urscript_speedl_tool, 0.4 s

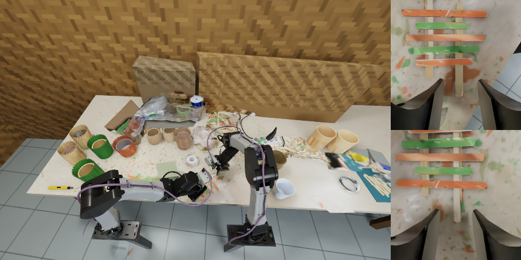R 121 850 419, -57 75 -34, -50 1 86, 38. L 27 846 312, 65 66 37, 50 0 -87, 41. Camera 903, 1 76 65, 100 -1 0

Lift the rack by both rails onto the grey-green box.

speedl(in_tool([-0.036, -0.004, 0.042, 0.02, 0.01, 0.01]), a=5) # right
rq_move(143) # right
speedl(in_tool([-0.053, -0.001, 0.035, 0.00, -0.02, 0.01]), a=5) # left
rq_move(135) # left
